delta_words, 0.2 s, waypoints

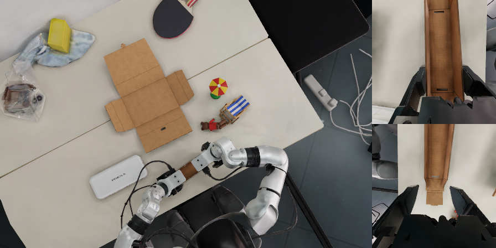R 83 1295 57, -21 96 -16, -56 2 83, 61. L -33 1341 -20, 47 82 32, 57 0 -82, 51. Camera 1354, 0 99 14, 100 0 0

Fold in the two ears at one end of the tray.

R up 1 away 4 tipaway 1 cw 1 open 1 L close 2
